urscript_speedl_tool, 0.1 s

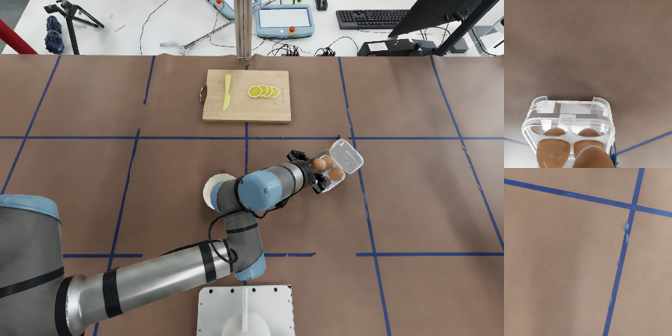R 750 509 208, 1 100 -4, 98 0 19, 88. L 204 601 230, 62 66 42, -56 0 83, 42. Camera 689, 1 94 35, 100 -1 0

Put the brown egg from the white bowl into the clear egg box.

speedl(in_tool([0.000, 0.000, 0.000, 0.00, 0.00, 0.00]), a=5) # right
rq_move(0) # right
speedl(in_tool([0.019, 0.001, 0.038, 0.03, 0.00, 0.02]), a=5) # left
rq_move(161) # left
